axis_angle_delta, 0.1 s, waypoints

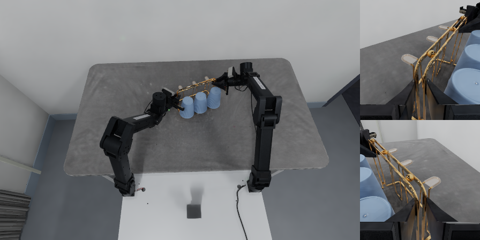R 538 -152 140, 21 92 -33, 97 -23 -3, 13. L 455 51 139, 75 -56 -35, -59 -81 1, 14. Camera -150 48 982, 48 0 -88, -3 -100 -1

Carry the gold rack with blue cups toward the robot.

right position: 0.0 -0.1 3.8; rotation: 0.73 -0.64 0.22 1.8; gripper: 0.0
left position: 0.1 -0.1 3.6; rotation: -0.55 -0.83 -0.08 2.1; gripper: 0.0
